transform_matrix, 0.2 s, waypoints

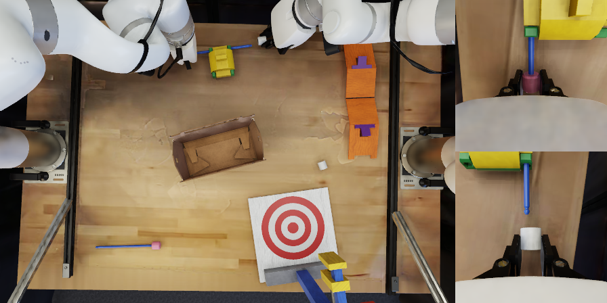R 315 -85 45, -5 45 -89, 99 15 2, 21. L 277 130 31, 1 -4 -100, -99 -16 0, 21. Camera -20 20 860, 3 0 -100, 2 -100 0
right matrix: -0.139 0.989 -0.048 0.315 0.883 0.146 0.447 -0.085 0.449 0.020 -0.893 0.045; gripper: 0.021
left matrix: 0.155 -0.988 0.007 0.277 -0.987 -0.156 -0.043 0.130 0.044 0.000 -0.999 0.031; gripper: 0.021

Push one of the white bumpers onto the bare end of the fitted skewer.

right matrix: -0.141 0.988 -0.066 0.308 0.873 0.155 0.463 -0.073 0.467 0.008 -0.884 0.030; gripper: 0.000
left gripper: 0.000
